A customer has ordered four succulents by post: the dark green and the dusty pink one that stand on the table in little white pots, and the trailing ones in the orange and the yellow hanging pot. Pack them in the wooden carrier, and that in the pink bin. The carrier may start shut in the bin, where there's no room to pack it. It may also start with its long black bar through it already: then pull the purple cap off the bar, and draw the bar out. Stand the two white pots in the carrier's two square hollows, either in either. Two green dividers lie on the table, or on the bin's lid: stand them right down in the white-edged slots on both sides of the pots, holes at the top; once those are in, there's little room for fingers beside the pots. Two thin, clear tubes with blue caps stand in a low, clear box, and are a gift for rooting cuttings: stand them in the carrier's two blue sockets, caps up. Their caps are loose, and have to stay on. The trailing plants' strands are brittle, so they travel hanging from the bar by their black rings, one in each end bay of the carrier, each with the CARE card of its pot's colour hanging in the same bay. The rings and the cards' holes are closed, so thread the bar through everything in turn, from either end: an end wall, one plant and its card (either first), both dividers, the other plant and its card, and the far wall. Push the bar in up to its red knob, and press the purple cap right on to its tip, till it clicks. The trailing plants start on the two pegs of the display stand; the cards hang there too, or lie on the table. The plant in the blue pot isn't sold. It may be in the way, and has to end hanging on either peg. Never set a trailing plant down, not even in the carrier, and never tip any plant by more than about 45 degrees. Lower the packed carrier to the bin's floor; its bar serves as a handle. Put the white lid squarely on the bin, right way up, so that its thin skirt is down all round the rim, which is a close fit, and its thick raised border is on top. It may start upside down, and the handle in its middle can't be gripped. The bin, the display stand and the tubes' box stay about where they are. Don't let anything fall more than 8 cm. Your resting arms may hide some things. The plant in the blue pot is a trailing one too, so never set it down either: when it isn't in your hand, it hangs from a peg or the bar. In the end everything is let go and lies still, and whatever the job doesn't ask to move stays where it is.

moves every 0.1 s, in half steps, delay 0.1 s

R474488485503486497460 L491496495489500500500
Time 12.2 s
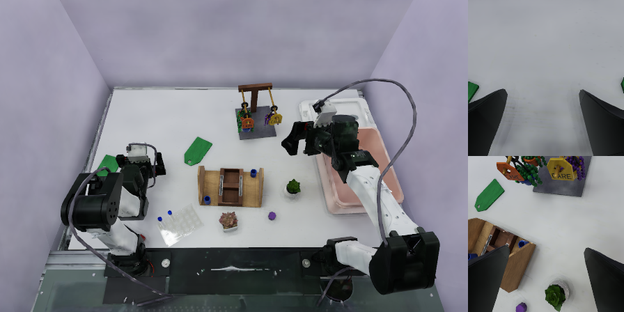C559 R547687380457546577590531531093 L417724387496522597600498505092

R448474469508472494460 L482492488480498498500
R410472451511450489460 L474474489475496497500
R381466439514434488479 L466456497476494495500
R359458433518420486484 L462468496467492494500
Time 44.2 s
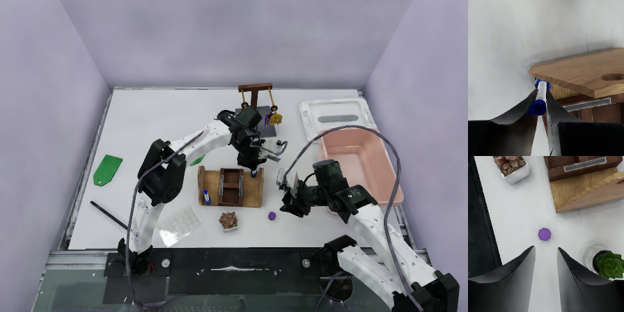C559 R534707334424561524530500595027 L517723372554582482476495403011

L499504503
hold
hold
hold
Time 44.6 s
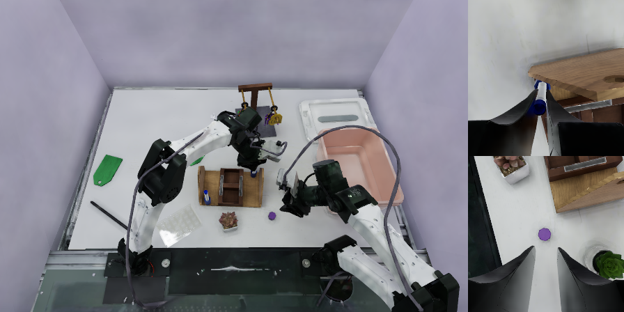C559 R534707334424561524530500595027 L517724372554582482476495403011

L500500500503500501518
L500500500503500501518
L500500500502500499516
hold
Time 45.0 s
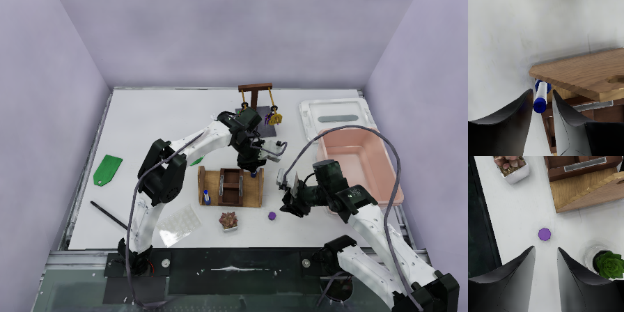C559 R534707334424561524530500595027 L516724372554583483477495403027

L499496498
L500494500
L500494500
L500492500
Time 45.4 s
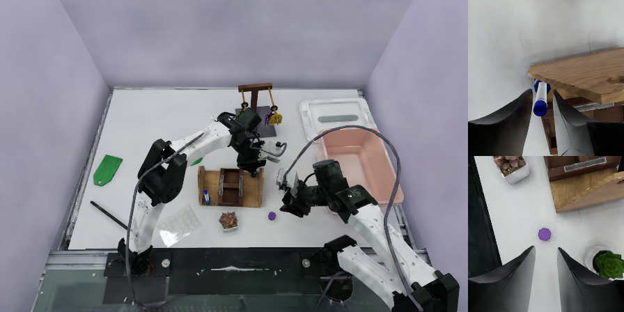C559 R534707334424561524530500595027 L516725372554583483477495403027

L502492499
L502492499
L502490499
L500490500
L502492499
L500492500
L500492500
L500492500
L502492499
L502494499
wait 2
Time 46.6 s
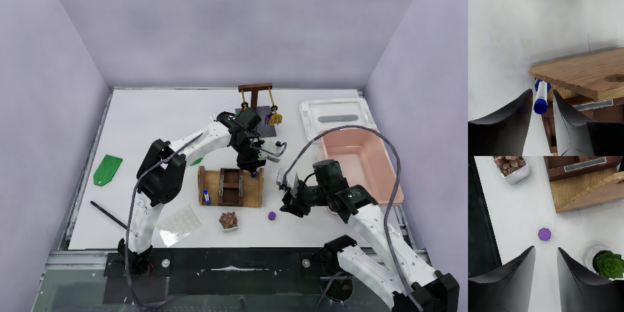C559 R534707334424561524530500595027 L516724372554582484476496403027

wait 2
R515474509499510498500 L488466503
R528450521499518498500 L474432506
R542432532497528497500 L470414506
R547422539495530498500 L472404505
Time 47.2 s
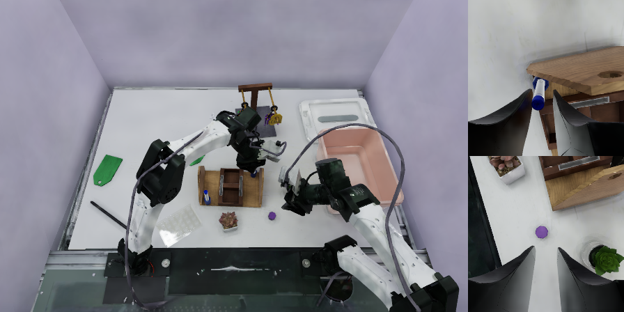C559 R536703336426561528535499594027 L515721372554583483477495403027

R545428531495528498500 L470410506502498499500
R542438524495526498500 L470426502500498500500
R534454510497520499500 L466444471498486510500
R527466502497516499500 L461452443498476516500
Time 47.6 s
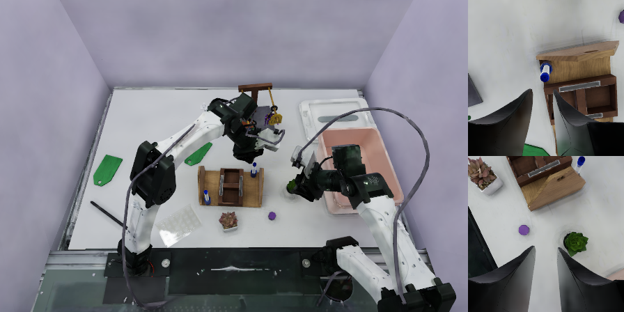C559 R543692343431560540549499587027 L513708373556582486478498402027

R517480495497510499500 L443460400498460522500
R510486492 L433466370498448527500
R503486492 L432490357500444526500
R504486494 L438506367502440525500
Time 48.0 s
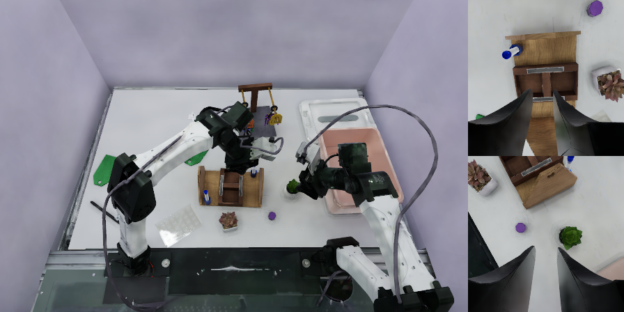C559 R545691343433561542553500585027 L503700352549587493495495400027

R502486495 L447538392502446521500
R502486495 L457558412502450521500
R503486497 L467572436501460519500
R501490497 L476574452502466516500
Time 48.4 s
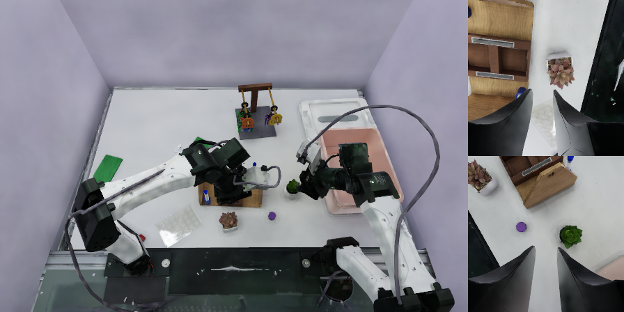C559 R545689343433561543554499584027 L493706331540592500514494401027

L484566468504476514500
L488560477503482512500
L498536494505488507500
L502520506506492504500
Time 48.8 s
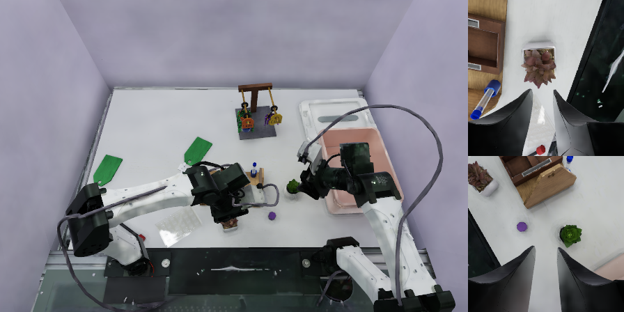C559 R545689343434561543554499584027 L490715323533594501522493403027

L505508513507494501500
L506506515505496502500
L503506512505496502500
L501506513506496504500
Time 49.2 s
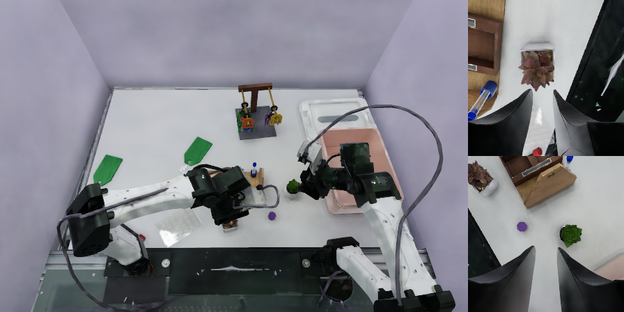C559 R545689343434561543554499584027 L491716324534594502523493403027

L500506511504498505500
L500506506
L502506504
L503506501
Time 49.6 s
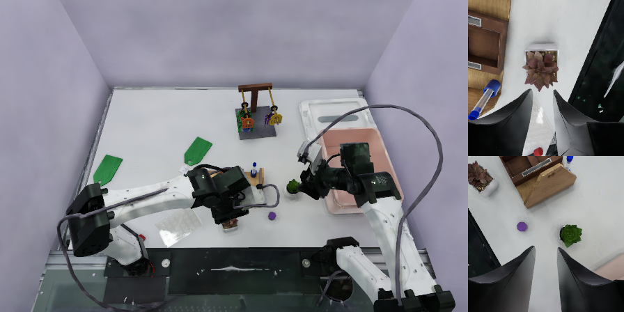C559 R545689343434561543554499584027 L490716325533594504525496403027

L503504501
hold
L503496501
L503494501
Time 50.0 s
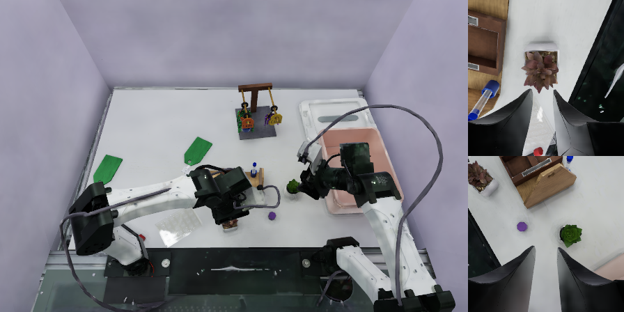C559 R545689343434561543554499584027 L490717325532595504525495403027

L503496501
hold
hold
hold
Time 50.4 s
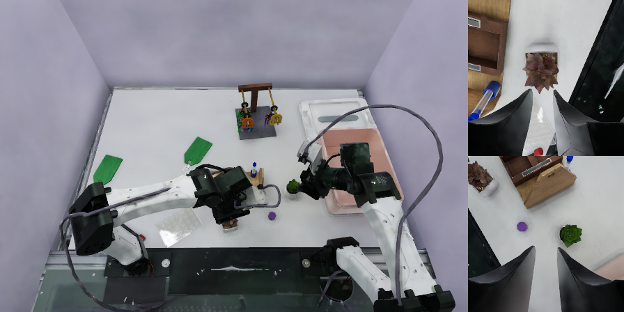C559 R545689343434561543554499584027 L491716325533594504525496403027

L505518507501498497540
L512536512502496495540
L511536511502496495540
L509550505501496497515
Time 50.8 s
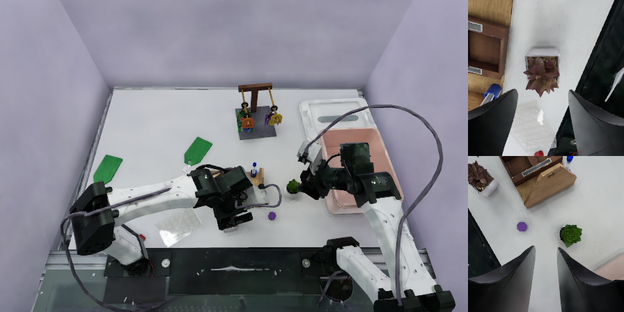C559 R545689343434561543554499584027 L492718326534594505525496403067

L507548501500498500510
L506550500
L502540499
L497534499
